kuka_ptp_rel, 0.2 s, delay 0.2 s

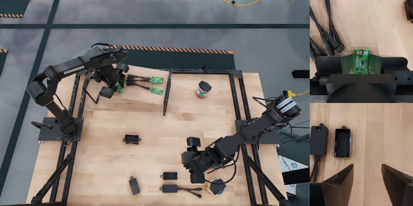R joints 32 95 61 -31 15 26, -163 -114 107, -1 49 -87, 100 4 1, 33. L joints 44 93 76 -66 15 -114, 177 197 158, -12 -25 -96, -91 41 0, 30. Camera -301 31 1027, 42 0 -91, 1 -100 1

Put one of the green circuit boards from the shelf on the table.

R: GRIP(31.8)
L: PTP_REL {A1 -2.37, A2 0.64, A3 4.04, A4 -3.57, A5 -0.40, A6 0.79}
L: GRIP(0.0)
